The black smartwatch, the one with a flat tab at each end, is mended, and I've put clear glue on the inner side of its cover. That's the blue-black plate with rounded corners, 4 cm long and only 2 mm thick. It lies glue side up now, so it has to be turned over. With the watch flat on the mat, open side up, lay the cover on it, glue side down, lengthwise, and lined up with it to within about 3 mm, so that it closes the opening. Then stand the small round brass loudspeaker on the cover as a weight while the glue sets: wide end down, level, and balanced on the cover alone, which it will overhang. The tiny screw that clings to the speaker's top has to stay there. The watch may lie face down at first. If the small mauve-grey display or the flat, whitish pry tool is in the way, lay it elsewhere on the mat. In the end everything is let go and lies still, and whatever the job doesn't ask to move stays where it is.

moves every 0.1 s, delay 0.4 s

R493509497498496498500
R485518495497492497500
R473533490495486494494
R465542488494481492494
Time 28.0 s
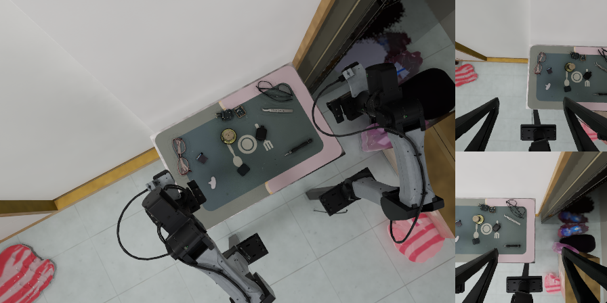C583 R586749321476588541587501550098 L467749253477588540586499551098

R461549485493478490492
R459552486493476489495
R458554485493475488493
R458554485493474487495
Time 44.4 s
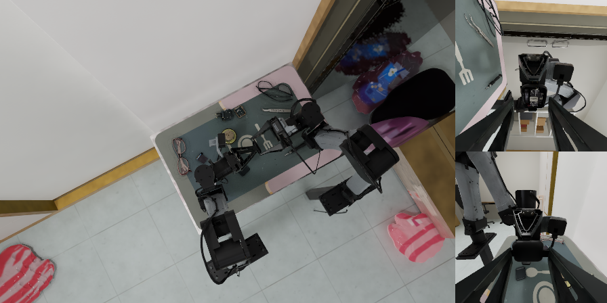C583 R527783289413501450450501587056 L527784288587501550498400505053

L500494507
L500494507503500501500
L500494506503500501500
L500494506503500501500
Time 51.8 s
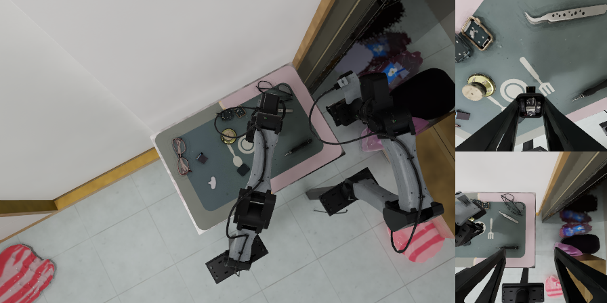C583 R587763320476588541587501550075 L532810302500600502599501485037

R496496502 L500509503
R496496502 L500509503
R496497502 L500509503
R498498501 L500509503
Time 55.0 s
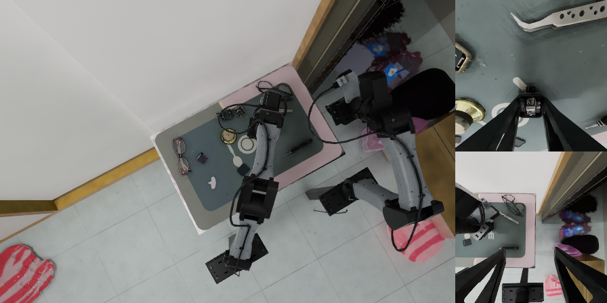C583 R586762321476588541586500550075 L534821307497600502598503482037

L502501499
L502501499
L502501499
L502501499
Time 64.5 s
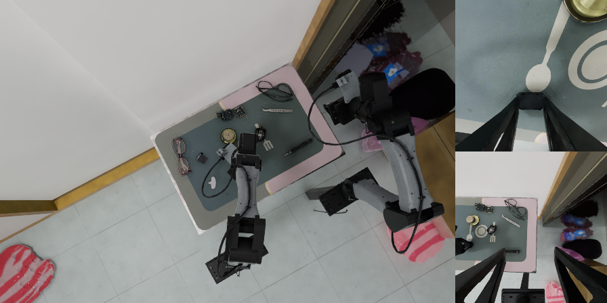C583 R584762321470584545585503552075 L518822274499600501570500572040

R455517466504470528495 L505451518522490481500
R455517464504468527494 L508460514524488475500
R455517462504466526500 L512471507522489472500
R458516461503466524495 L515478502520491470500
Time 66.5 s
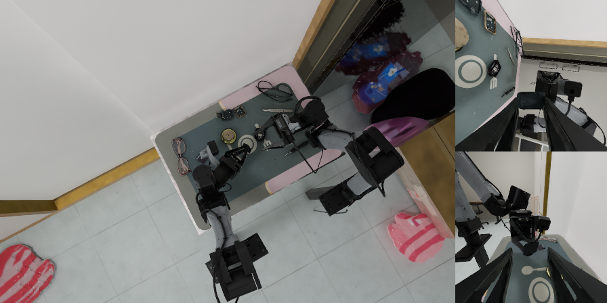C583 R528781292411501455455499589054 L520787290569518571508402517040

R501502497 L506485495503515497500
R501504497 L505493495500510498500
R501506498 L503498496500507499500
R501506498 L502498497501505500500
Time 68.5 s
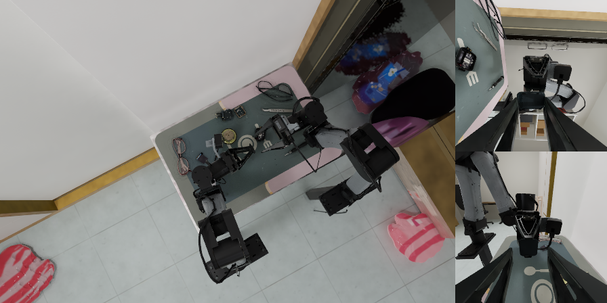C583 R528782291413500451451500587054 L524785289585501552498400505040

R501502499 L501490498504503502500
R501502499 L501490499504503502500
R501502499 L501491498503503501500
L501488499506503502500
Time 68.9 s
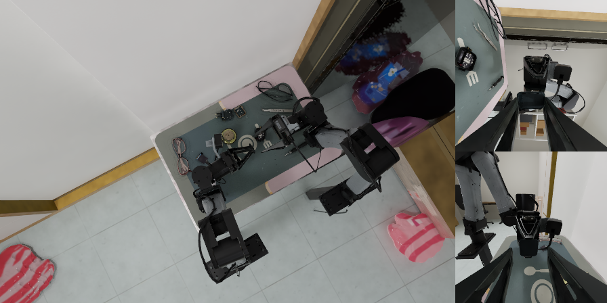C583 R528782291413500451451500587054 L524785289585501552498400506040

L501489499505503502500
L501491498502503501500
L501491498502503501500
L501490498504503502500
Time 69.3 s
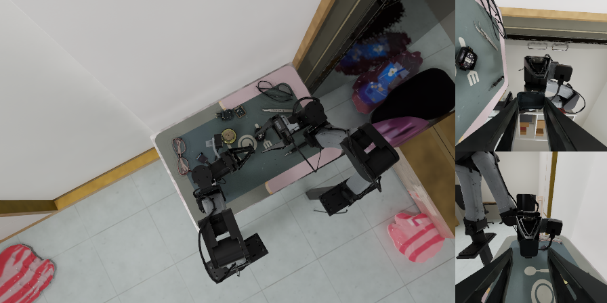C583 R528782291413500451451500587054 L524785289585501552498400505040

L501488499505503502500
L501488499505503502500
L501488499505503502500
L501488499505503502500
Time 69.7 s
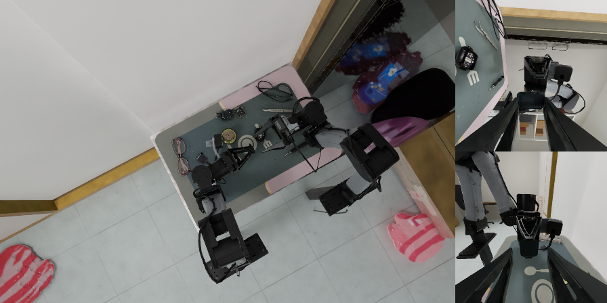C583 R528782291413500451451500587054 L524785289585501552498400507040

L501488499505503502500
L501488499505503502500
R496501497 L501488499505503502500
R492501495 L501488498505503502500
R490501494 L501490498504502501500
R493501498 L501494499503502501500
R493500500 L500497499
R492500500501503500500
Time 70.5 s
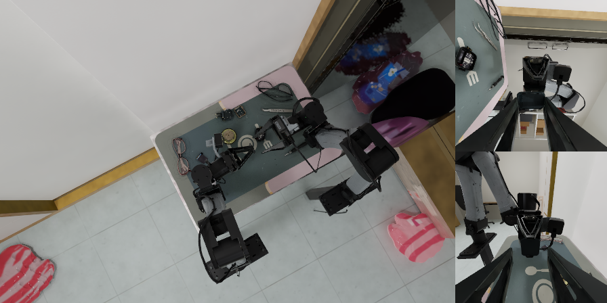C583 R528782290413500450450501587054 L524785289586501551498400505040

R491500500
R491499500502503501500
R491497501503503502500
R492497502503503502500
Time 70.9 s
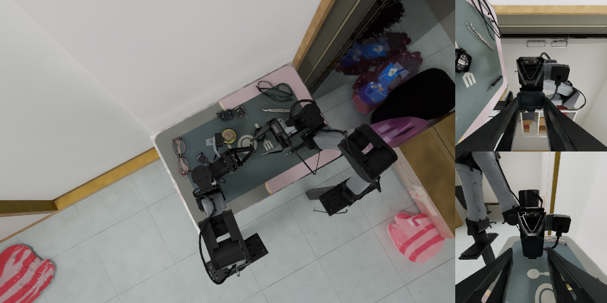C583 R526783288414500448448502586054 L524783288587500550500400501040

R494497503503502502500
R496497504502502501500
R496497504502502501500
R496496504503502502500
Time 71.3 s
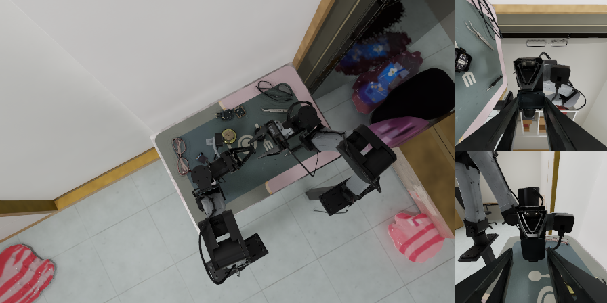C583 R524783286414501449449503586054 L524783288587500550500400501040

R496495504503502502500
R496495504503502502500
R496495504503502502500
R496495504503502502500
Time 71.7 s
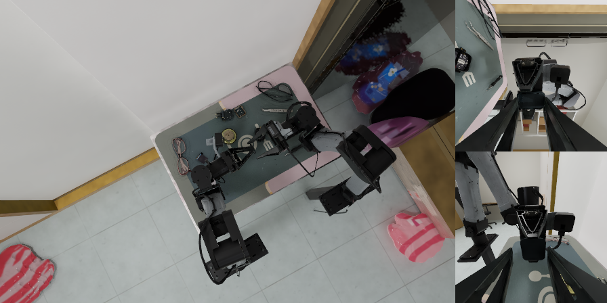C583 R524784286414501449449504586054 L524783288587500550499400502040

R496495504503502502500
R496495504503502502500
R497495503503501502500
R497494503503501502500
R498494502502500502500
R498493501502500502500
R498493501
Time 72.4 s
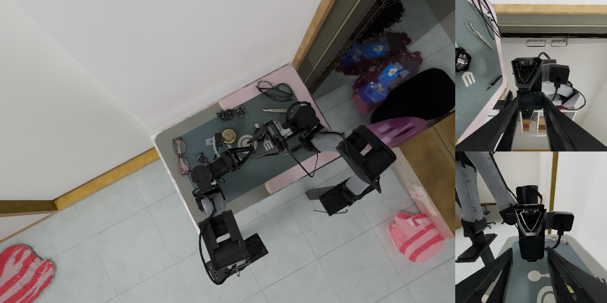C583 R524784287413501450450504587054 L524783288587500550499400502040

R499494501502500502500
R499494502
R499494502
R498492502
R498490503
R498490503
R499491502
R499491502
R499491502
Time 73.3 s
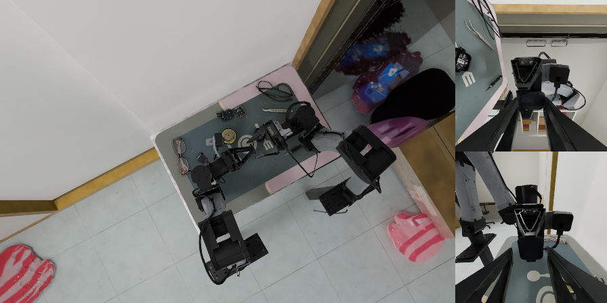C583 R523784287413501450450503587054 L524783288587500550499400502040

R499492501
R499491501
R500492501
R500492501
R500492501
R500492501
R500492501
R499492501
R499495501
R500497501
hold
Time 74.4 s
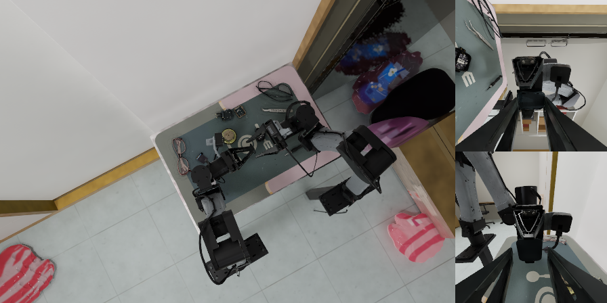C583 R523784287413501450450503587054 L524783288587500550499400502040

hold
R500499501500500500495
R500499501500500500495
R500499501500500500494
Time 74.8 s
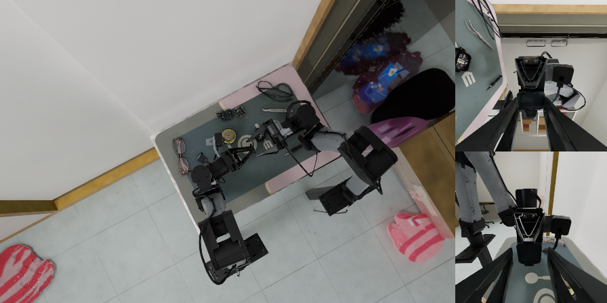C583 R523782287413501450450501587054 L524783288587500550499400502040

R500499501500500500494
R500499500500500500494
R500499500500500500494
R500499500500500500494
R500500500500500500494
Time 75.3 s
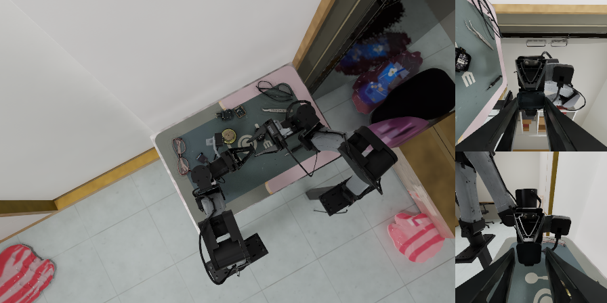C583 R523782287413501450450501587047 L524783288587500550499400502040

R500500500500500500494
R500500500500500500494
R500500501500500500494
R500500501500500500494
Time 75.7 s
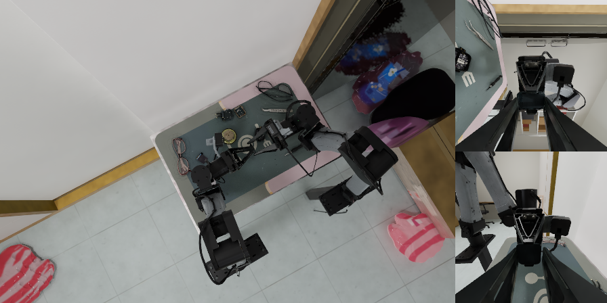C583 R523782287413501450450501587038 L524783288587500550499400502040

R500500501500500500495
R500500500500500500495
R500500500500500500507
hold
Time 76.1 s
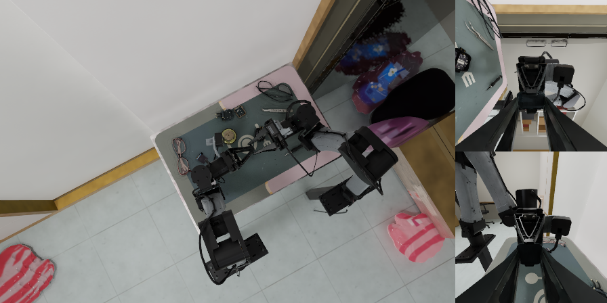C583 R523782287413501450450501587033 L524782288587500550499400502040

hold
hold
L500500500500500500519
L500500500500500500519
